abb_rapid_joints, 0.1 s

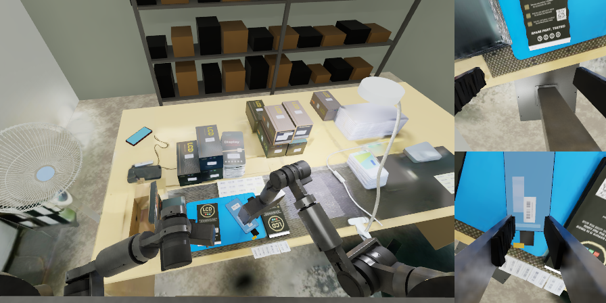R joints 121 -94 -100 -74 1 101 -5, 453 -108 68, 7 15 -99, 56 -82 -9, 31. L joints 66 99 -32 -95 -8 120 -72, 333 114 131, 14 -2 -99, -9 -100 0, 96. Torso joints 201. Base. Camera 62 -4 891, 68 0 -74, 0 -100 0
T_ROB_R: MoveAbsJ [121.2,-94.5,-100.4,-74.1,1.2,101.5,-5.3], vmax, fine, tool0;
T_ROB_R: g_MoveTo 31.0;
T_ROB_L: MoveAbsJ [65.7,99.1,-31.6,-95.2,-7.6,119.6,-72.2], vmax, fine, tool0;
T_ROB_L: g_MoveTo 95.9;
Set_torso [201.2];
Set_base [0.0,0.0,0.0];

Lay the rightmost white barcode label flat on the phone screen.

T_ROB_R: MoveAbsJ [113.7,-91.8,-100.8,-88.2,0.5,104.4,-3.3], vmax, fine, tool0;
T_ROB_R: g_MoveTo 29.3;
T_ROB_L: g_MoveTo 96.0;
Set_base [0.1,0.0,0.2];
